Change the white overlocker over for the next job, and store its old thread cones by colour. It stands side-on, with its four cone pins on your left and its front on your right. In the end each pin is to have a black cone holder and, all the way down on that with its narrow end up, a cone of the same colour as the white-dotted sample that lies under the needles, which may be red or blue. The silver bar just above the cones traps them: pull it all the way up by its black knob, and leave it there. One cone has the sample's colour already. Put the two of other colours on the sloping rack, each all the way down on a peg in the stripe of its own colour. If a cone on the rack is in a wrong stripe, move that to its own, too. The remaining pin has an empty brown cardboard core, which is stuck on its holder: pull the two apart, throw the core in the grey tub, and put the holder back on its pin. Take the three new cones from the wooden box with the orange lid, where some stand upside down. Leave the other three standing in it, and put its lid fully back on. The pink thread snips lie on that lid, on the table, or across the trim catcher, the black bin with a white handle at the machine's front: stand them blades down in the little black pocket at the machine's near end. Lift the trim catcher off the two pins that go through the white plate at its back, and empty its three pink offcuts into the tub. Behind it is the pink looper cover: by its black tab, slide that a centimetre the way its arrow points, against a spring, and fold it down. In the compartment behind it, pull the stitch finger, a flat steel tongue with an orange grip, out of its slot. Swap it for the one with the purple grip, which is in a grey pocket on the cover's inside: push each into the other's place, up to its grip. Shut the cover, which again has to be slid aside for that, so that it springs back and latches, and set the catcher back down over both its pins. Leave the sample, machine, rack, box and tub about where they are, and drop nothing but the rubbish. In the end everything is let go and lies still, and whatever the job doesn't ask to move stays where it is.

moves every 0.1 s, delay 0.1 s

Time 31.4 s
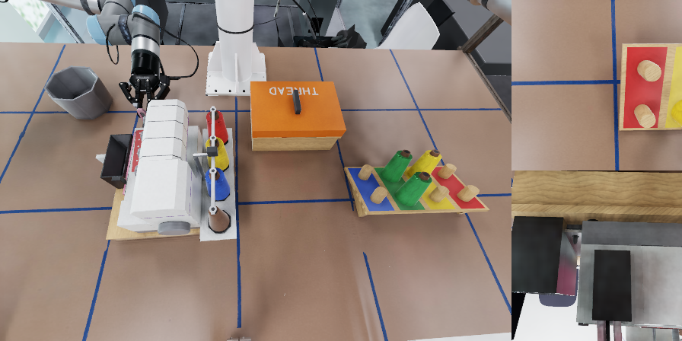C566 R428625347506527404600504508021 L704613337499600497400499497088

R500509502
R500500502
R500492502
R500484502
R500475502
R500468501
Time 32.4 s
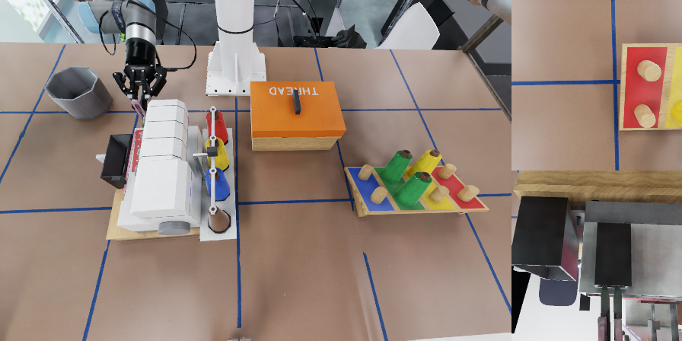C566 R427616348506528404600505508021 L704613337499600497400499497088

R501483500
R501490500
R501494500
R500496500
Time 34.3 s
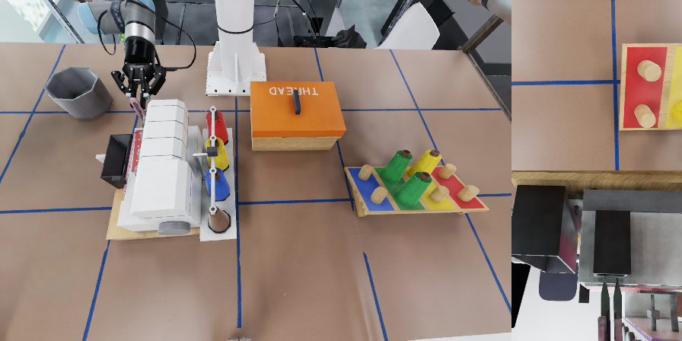C566 R428615347507526404600504508021 L704613337499600497400499497088

R500525499
R500526499
R499527499
R499528499
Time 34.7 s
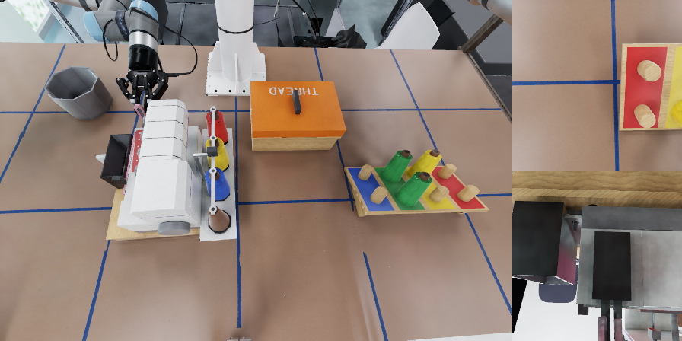C566 R428621347507526404600504508021 L704613337499600497400499497088

R499522499
R500515499
R500509499
R500504499
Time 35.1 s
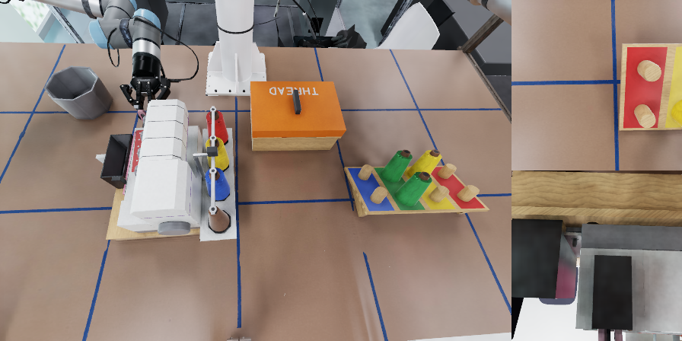C566 R428627347507526404600504508021 L704613337499600497400499497088

R500502499
hold
hold
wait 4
R500500500500500500524 L482499498500496501500
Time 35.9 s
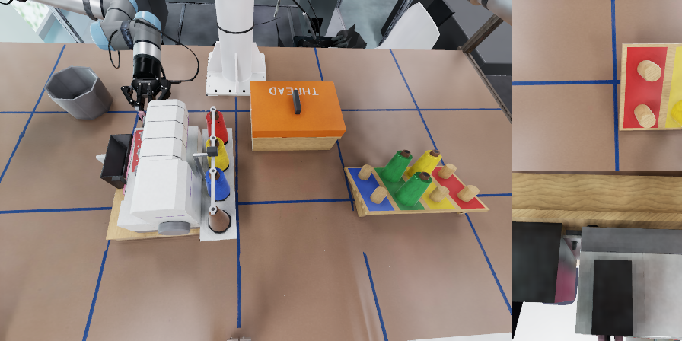C566 R428627347507526404600504508021 L704613337499600497400499497088

R500500500500500500524 L463497496501492503500
R500500500500500500524 L435495493501486505500
R500500500500500500524 L414493491502482507500
R499497512500500500519 L398492489502478508500
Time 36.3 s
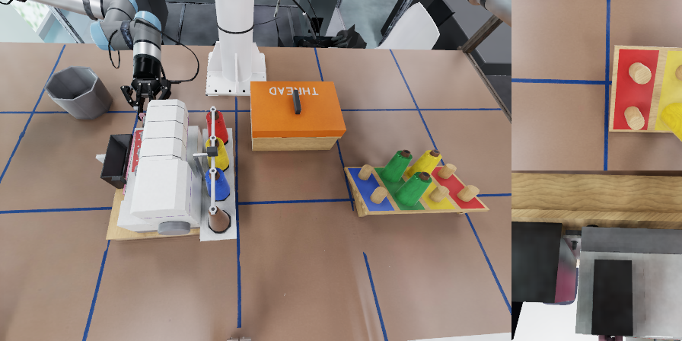C566 R428627347506525404600504508034 L696612336498600497400497491088

R498494523 L388491488502477508500
R498491534 L383490488502475508500
R497489541 L381490488503475509500
R498489539 L380490488503475509500
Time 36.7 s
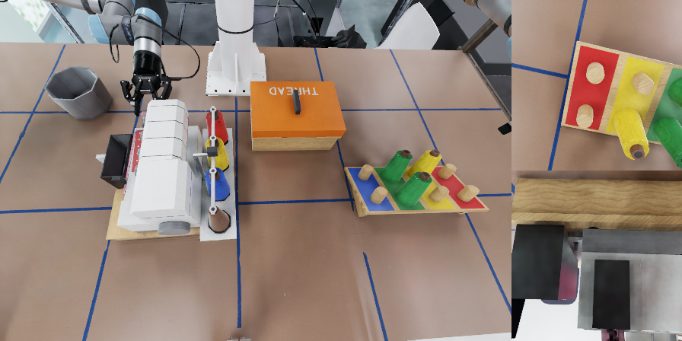C566 R427626351506525403600504507045 L671610333492600498404491472088

R498490536 L379490488503475509500
R498492526 L379490487504475509500
R498495517 L379490487504475509500
R499496509 L379490488505475509500
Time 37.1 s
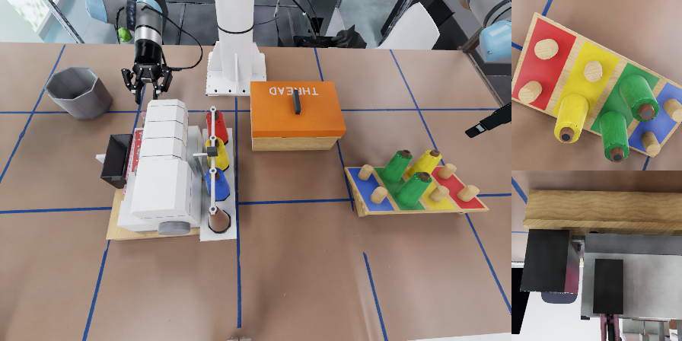C566 R427624359506525403600504507045 L642608330485599498413486452088

R500498505 L379490488505475509500
R501498503 L378490488506475509500
R501499502 L378490488506475509500
L378489488506475509500
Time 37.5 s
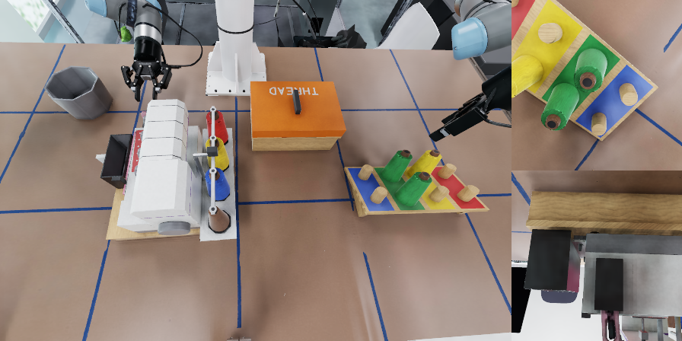C566 R426624361506525403600505508045 L613606326478598498427482434088

L378489488507476509500
L379489488507476509500
L379490488507476509500
L379490488508476509492
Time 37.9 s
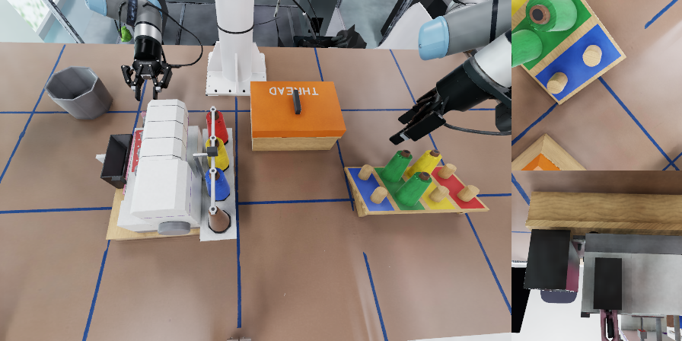C566 R427624361507525404600504508045 L584603323471596498443481420088

L379490488508476509492
L379490488509476509486
L379490488509476509486
L379490488509476509483
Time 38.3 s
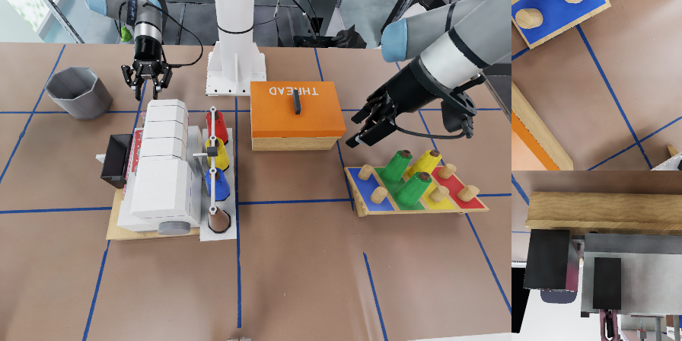C566 R427623361507526404600504508045 L556601320465594498462483409081

L379490488510476509485
L379490488510476509479
L379490488510476509480
L382490488510477509477
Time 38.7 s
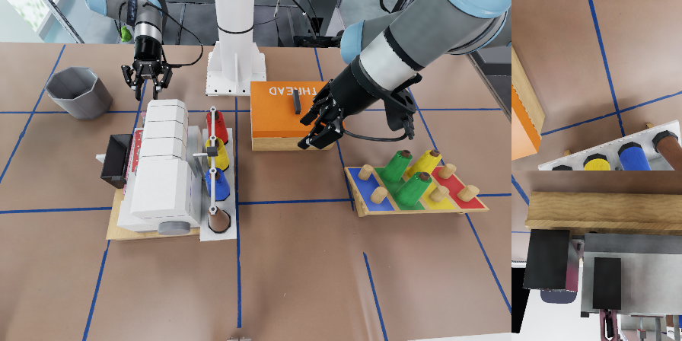C566 R427623361507526404600504508045 L527599317459591497482489402066

L385490488510478509480
L402491490509481508483
L417492492508485507486
L443494495505490505493
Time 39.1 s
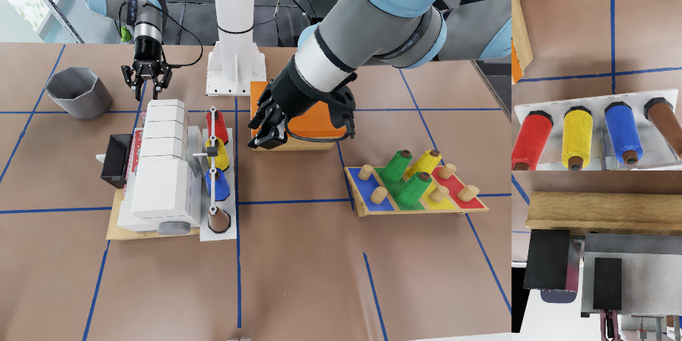C566 R427624361507525404600504508045 L500597314453588496501496400046

L464496497503494503495
L480498499502497501500
L490499500
L495500500
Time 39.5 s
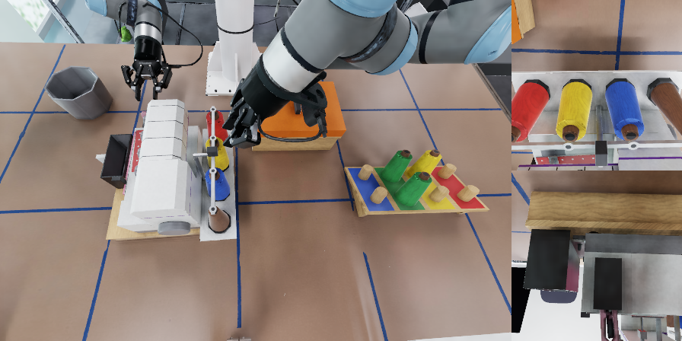C566 R427624361506525404600504508045 L490596313450587496508500400040

L497500500
hold
hold
hold
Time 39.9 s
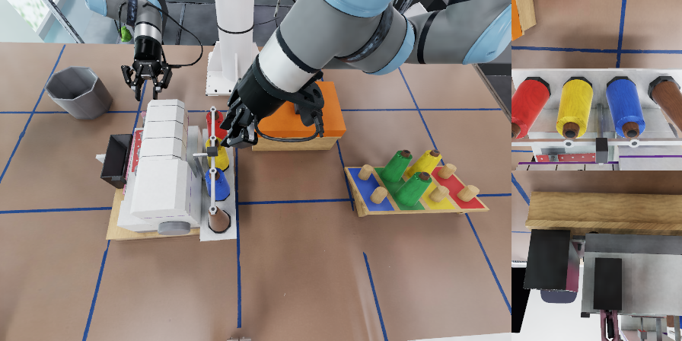C566 R427624361506525404600504508045 L488596313451587496508500400040

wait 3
L492514500
L482528499
L477537498
L474541498
L477538498
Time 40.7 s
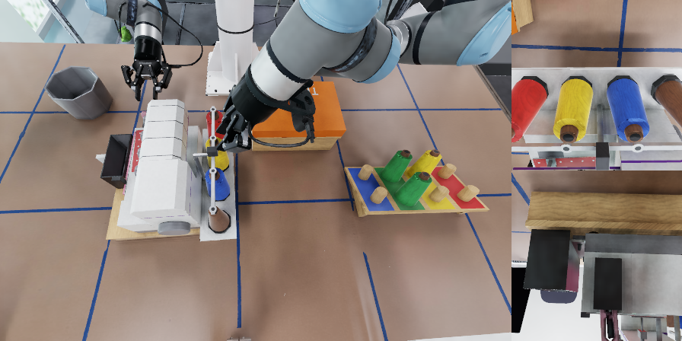C566 R427624361506525404600504508045 L485601313451587496508500400040

L479534499
L485524499
L490516500
L494509500500499500460
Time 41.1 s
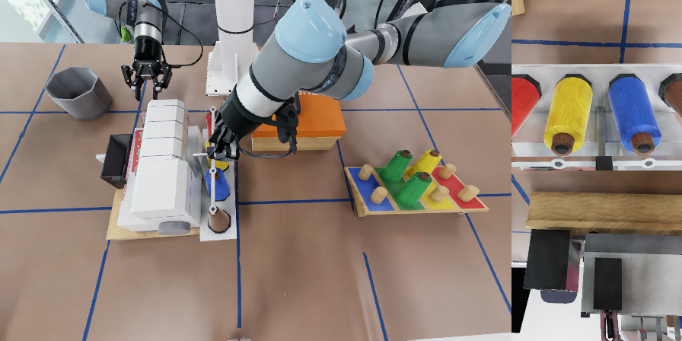C566 R427624361506525404600504508045 L480609312451587496508500400040

L497504500500499500460
L499502500500499500460
hold
L500500500500500500471
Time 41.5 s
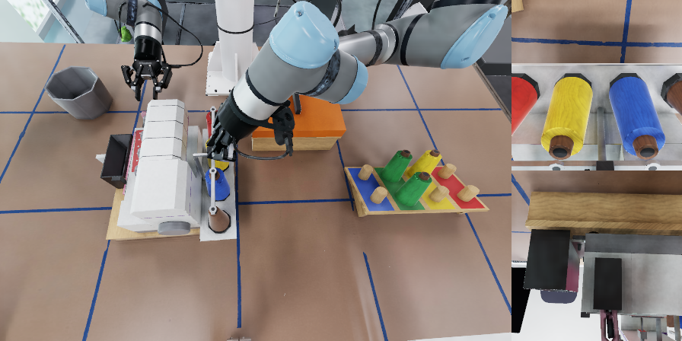C566 R427624361506525404600504508045 L479611312451587496509500400023

L500500500500500500483
L500500500500500500483
L500500500500500500483
L500484500
L500468500
L500451500
L500437500
